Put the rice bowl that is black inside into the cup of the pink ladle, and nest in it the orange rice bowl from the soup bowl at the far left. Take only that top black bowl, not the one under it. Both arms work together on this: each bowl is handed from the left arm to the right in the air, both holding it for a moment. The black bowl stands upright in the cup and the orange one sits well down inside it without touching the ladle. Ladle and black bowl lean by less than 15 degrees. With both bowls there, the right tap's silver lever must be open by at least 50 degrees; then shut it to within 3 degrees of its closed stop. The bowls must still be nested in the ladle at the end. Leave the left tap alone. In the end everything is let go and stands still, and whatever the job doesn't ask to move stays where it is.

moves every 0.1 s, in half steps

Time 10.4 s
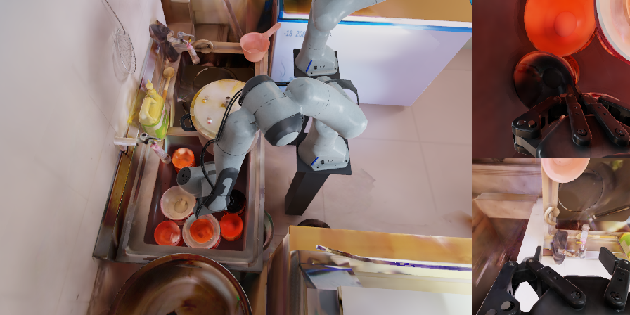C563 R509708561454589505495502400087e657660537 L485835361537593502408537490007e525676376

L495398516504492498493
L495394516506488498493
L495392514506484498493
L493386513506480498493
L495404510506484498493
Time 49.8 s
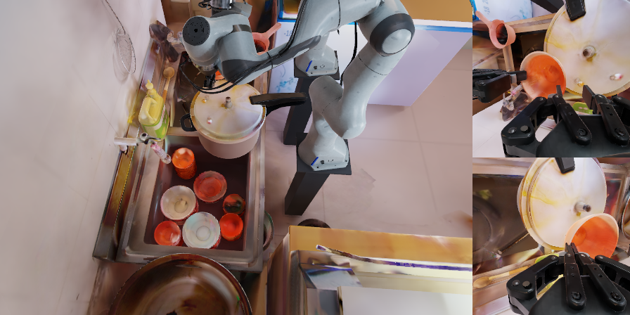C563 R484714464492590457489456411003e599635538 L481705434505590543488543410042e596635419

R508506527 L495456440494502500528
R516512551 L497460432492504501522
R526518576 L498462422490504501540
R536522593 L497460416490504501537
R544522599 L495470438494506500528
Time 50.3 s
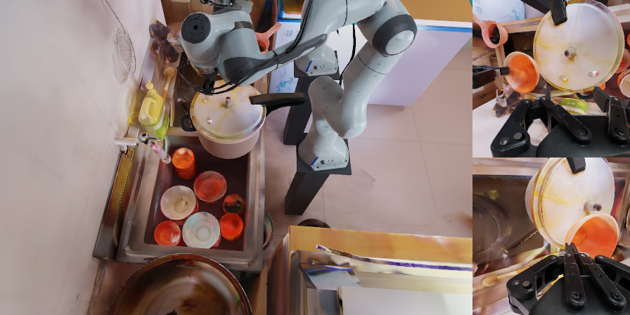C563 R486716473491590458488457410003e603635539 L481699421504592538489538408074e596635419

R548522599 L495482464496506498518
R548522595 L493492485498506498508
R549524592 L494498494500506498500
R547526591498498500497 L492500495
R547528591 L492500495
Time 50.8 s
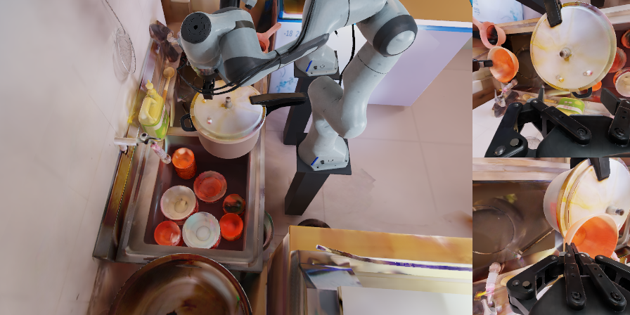C563 R492720490492591459488458410003e612636543 L481697419504593537488538408088e595635418

R547528589500496500497 L492500495
R547530589 L494498496
R547532591 L496498498
R545534591502494502497
R545536593502492502497
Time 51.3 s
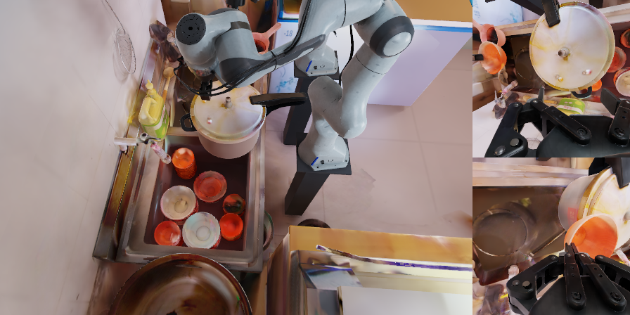C563 R497725505492591459489458410003e619637544 L480697418506593537487538408088e593635417

R547538591504492500497
R547538589504492500497
R545540587504492500497
R545540585504492500497
R545542585502492500497
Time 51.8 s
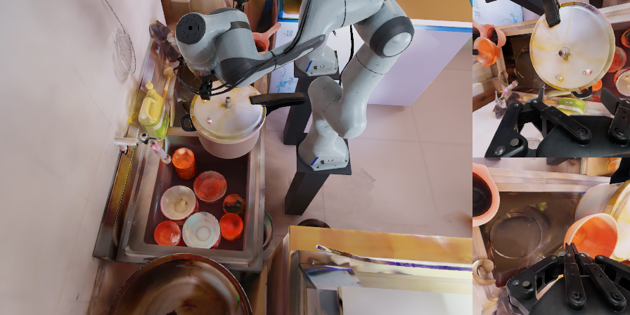C563 R504732521494592461491460409003e623638545 L480697418506593538487538408088e593635417

R545544585504492500497
R545544583504492500497
R545546581504492500497
R544546579504490500497
R544548579504490502497
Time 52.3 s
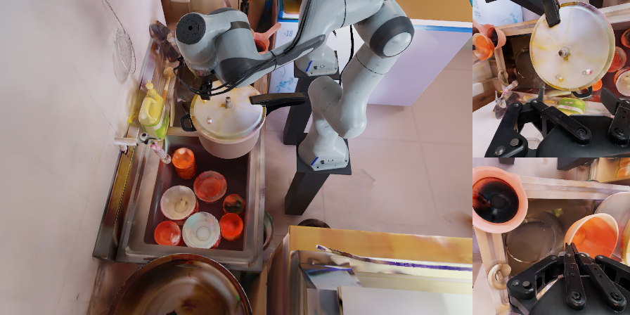C563 R510740536497593463494463407003e624639545 L480697418506593538487538408088e593635417

R542548579504490502497
R540548579504490502497
R538550579504490502497
R536552579506490502497
R532556580506492502497
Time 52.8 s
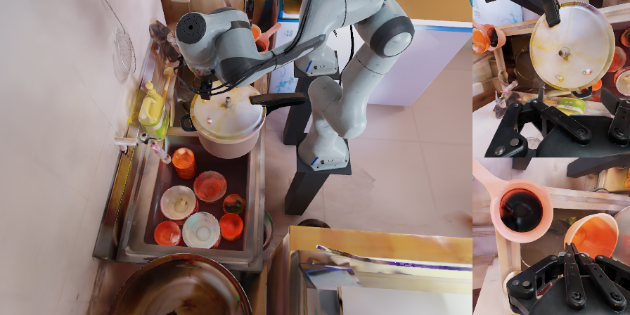C563 R517748550500594465498465406003e624639545 L480697418505593537486538408088e593635417

R530558580506492502497
R528558580506492502497
R521546561504492502497
R518542555504492502497
R516538551506492502497
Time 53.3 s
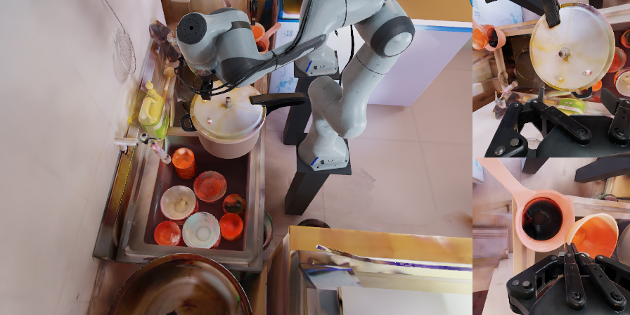C563 R522755561501594467501467406003e621638546 L480697418506593537487538408088e593635417

R516538551506494502497
R513532543504496504497
R511530537504496504497
R511526533504496504497
R511524531504494502497
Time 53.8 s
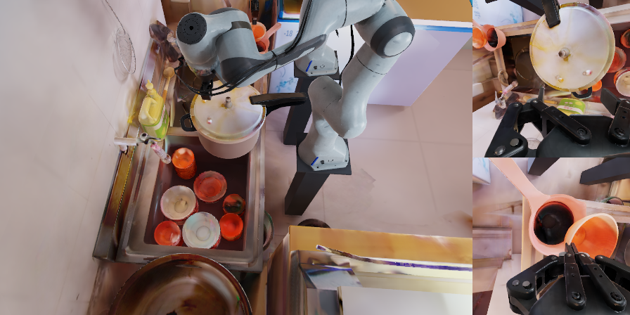C563 R524759567502595469503468405003e619637546 L480697418506593537487538408088e593635417

R510524529504494502497
R508522527
R508522527
R508522527
R506520526
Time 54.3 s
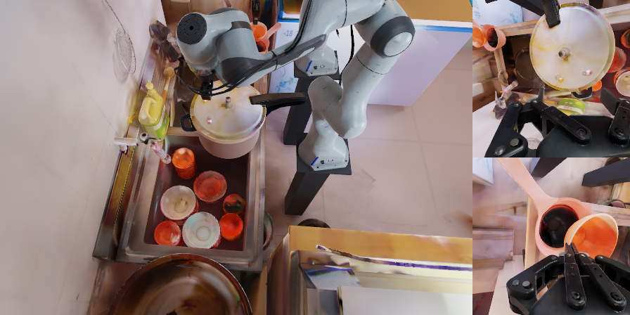C563 R525761570503595469504469405003e617637547 L480697418506593537487538408088e593635417

R506516522
R503512518
R503510514
R501510514
R501510514
R501510512
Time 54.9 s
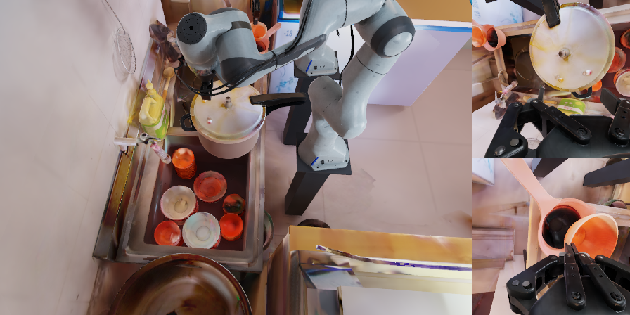C563 R526762571503595470505469405003e616637547 L480697418506593537487538408088e593635417

R503508510
R502506506
R502504502
hold
hold
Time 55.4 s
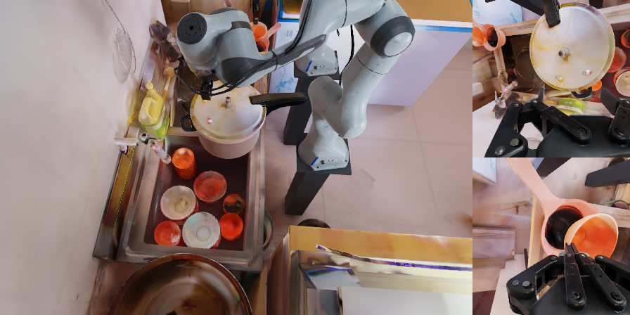C563 R526763572502595470505470405003e615636547 L480697418505593537487538408088e593635417

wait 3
R500526498502502502497
R500554496
R500580494502504502497
R499592492
R495592490
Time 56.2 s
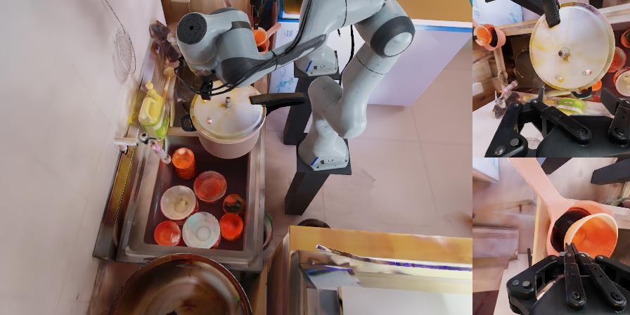C563 R527773573500596473505473404003e610636549 L480697418505593537487538408088e593635417

R493586491
R491570493
R489556493
R490540495
R488526495
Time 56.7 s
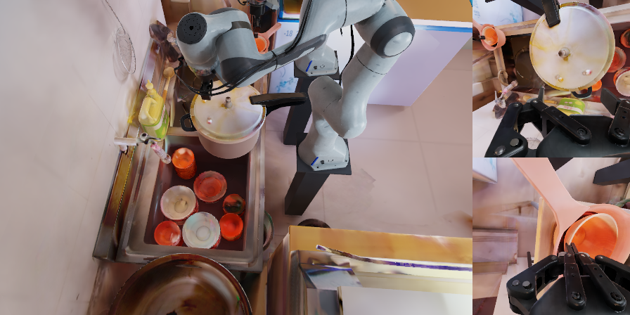C563 R528785572501596473505473404003e596635552 L480697418505593537487538408088e593635417

R488518495
R486512495
R485508493
R487504491
R487504491498502500514
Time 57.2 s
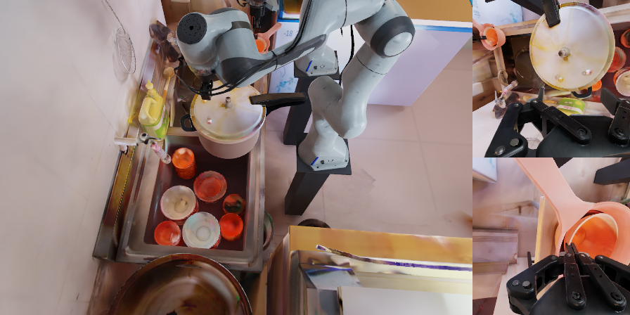C563 R527786572500596473505473404003e594635552 L480697418505593537487538408088e593635417

R487502491498502500507
R489502491498502500506
R489502493
R489502493
R489502493
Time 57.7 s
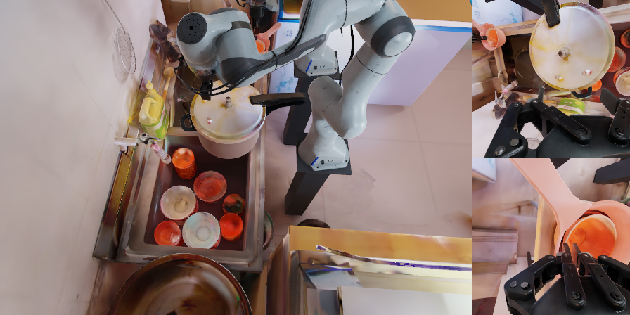C563 R527787571500596472504473404010e593635552 L480697418505593537487538408088e593635417

R492502497
R494500500
R496500502
hold
hold
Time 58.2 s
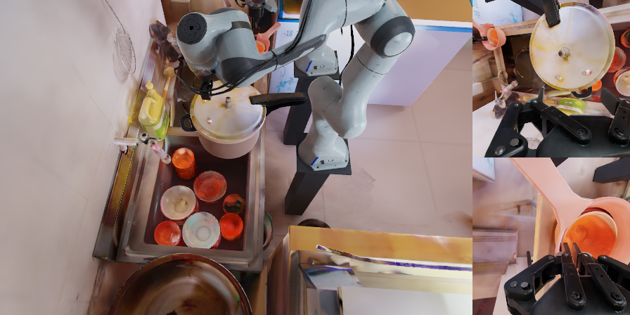C563 R526787571500596472504472404010e592635552 L480697418505593537487538408088e593635417

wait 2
R500488502
R500476504
R502454504
R504432502
R495394490502504500500
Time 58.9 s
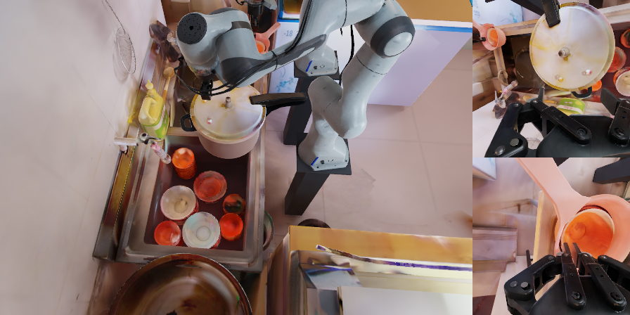C563 R525783572500596472506472404010e596635552 L480697418505593537487538408088e593635417

R484366479504506502500
R469366466508508503508
R461380459510508505508
R459406459512510503510
R457428459514510501500
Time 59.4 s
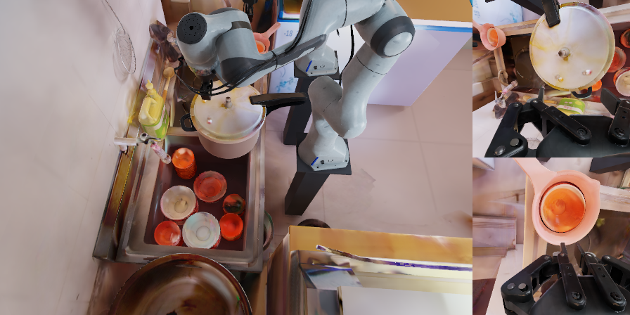C563 R515763565494596474505474403020e613636548 L480697418505593537487538408088e593635417

R455440461516508501507
R451444460516508501500
R447444460516508501507
R445444460516510501500
R443444462516510501507
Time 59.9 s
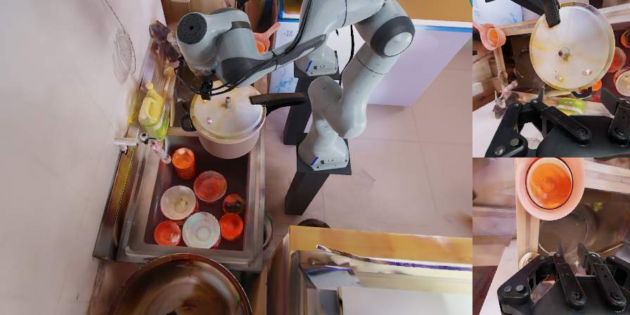C563 R503753556489598481503481402029e614636546 L480697418505593537487538408088e593635417

R443446464516510503500
R441450467516510503507
R439454469516510501500
R433460469516510501507
R428464472516510501500
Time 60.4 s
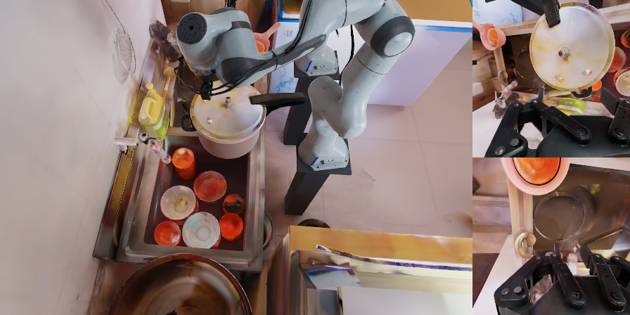C563 R492744549484598486501486401037e612636544 L480697418505593537487538408088e593635417

R424470472516512501506
R418472474516512503500
R414478475516512503500
R410480477514510505500
R406486477514510505500
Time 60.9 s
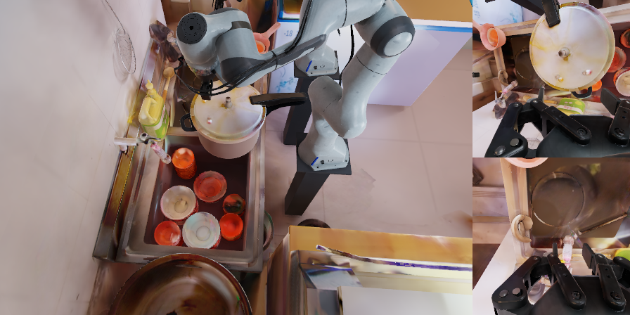C563 R478737542481598492498491400043e603635542 L480697418505593537487538408088e593635417

R404490480514510505500
R429496488512510503500
R433498489510510503500
R437500493510510503500
R439498495510510505500
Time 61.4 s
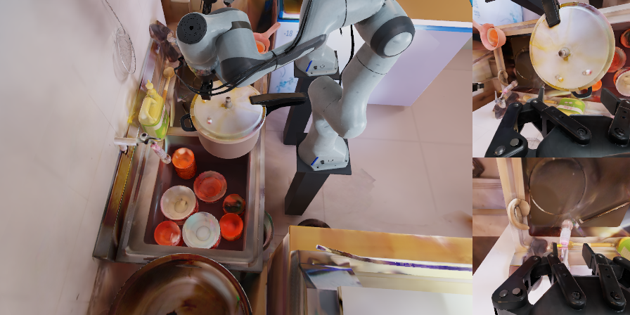C563 R464736538477597497495495400043e592635542 L480697418505593537487538408088e593635417

R452498496508508503500
R458500497508508503505
R464500501508506503505
R466500501508506503500
R470500500508506503500
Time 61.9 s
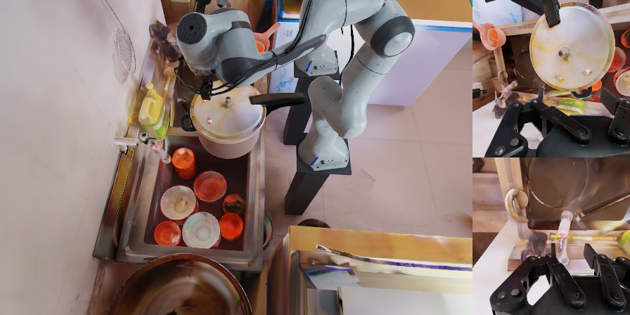C563 R457736536476597498494497400048e586635542 L480697418505593537487538408088e593635417

R472500500506506502500
R474500500506508502500
R474500500506508504500
R478500502506506504500
R484500501506506502500
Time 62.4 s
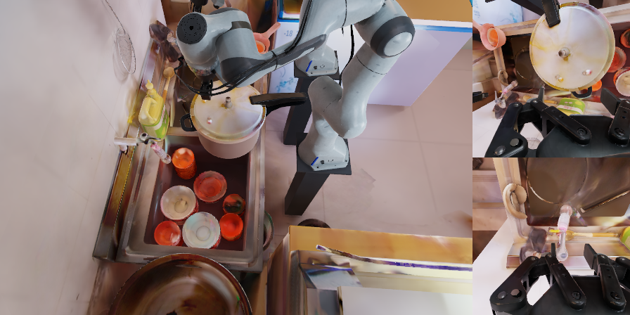C563 R454736535475597499493497400048e583636542 L480697418505593537487538408088e593635417

R488500503506506502500
R492500505506506502500
R494500504506506502500
R496500504506506502500
R496498504506504502500
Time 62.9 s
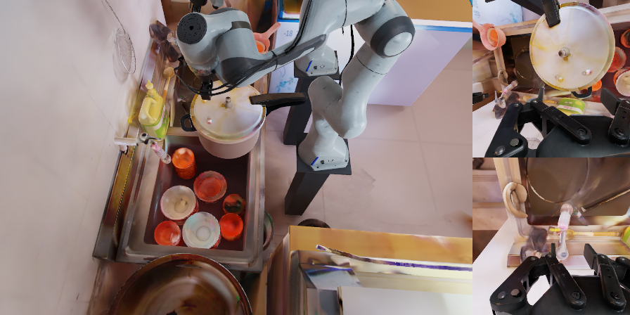C563 R453736535474597500492498400048e582636542 L480697418505593537487538408088e593635417

R496500504506504502500
R496500504
R498500506
R498500506
R500500504
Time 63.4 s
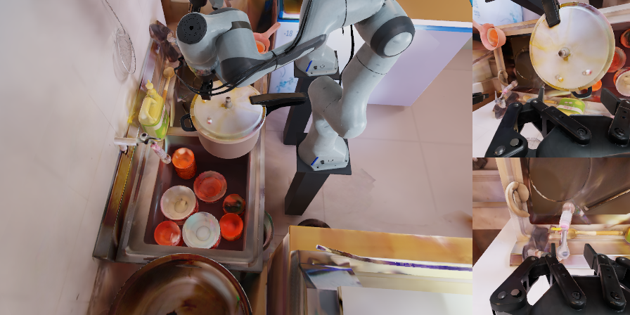C563 R453736536474596503490500400048e582636541 L480697418505593537487538408088e593635417

hold
hold
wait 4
R494524500500498498494
R488548501500496498494
R482568501500494500489
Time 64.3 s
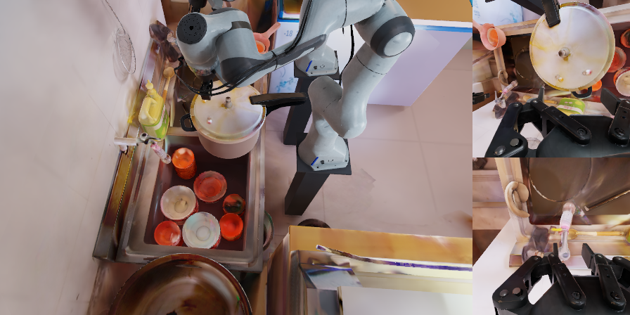C563 R452738536474597503491500400041e580636542 L480697418505593537487538408088e593635417

R478582504500492500493
R482576503500494500494
R488566505500494498500
R494546504
R496530504
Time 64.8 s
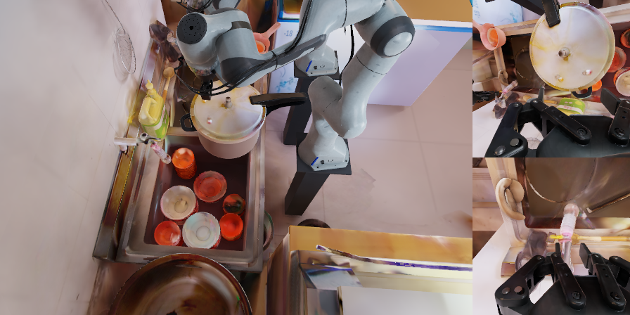C563 R448751536475597502492500400035e571639542 L480697418505593537487538408088e593635417

R496518504
R498512504
R498508504
R498508504
R500506504
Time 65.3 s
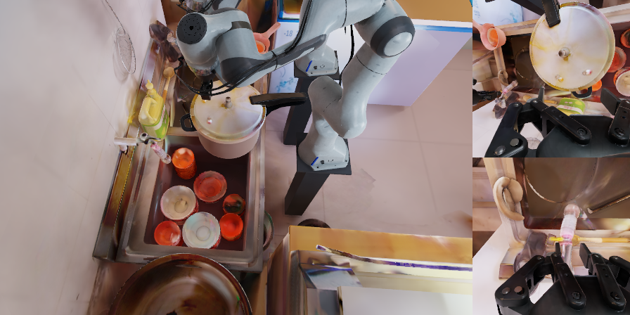C563 R448753535475597502493500400035e570639542 L480697418505593537487538408088e593635417

R500504504
R500502506500496500465
R500500506500496500465
R500500506500496500468
R500500504500496500477
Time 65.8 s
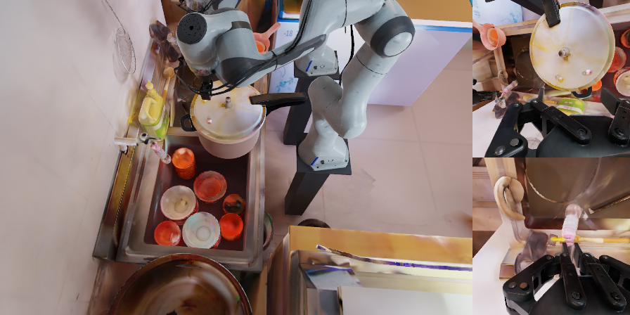C563 R447754536475597502493500400013e569639542 L480697418505593537487538408088e593635417

R502500500500496500486
R502500498500498500487
R502500498500498500487
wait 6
R502500500500490500490
R502500504500482500490
R501500510498468500490
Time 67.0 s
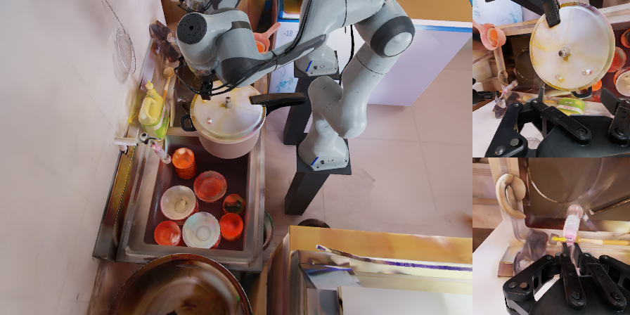C563 R447754537475597501499501400013e569639543 L480697418505593537487538408088e593635417

R501500514498456500490
R499500516496450500490
R497500516496446500490
R495500516496446500490
R495500516496446500490
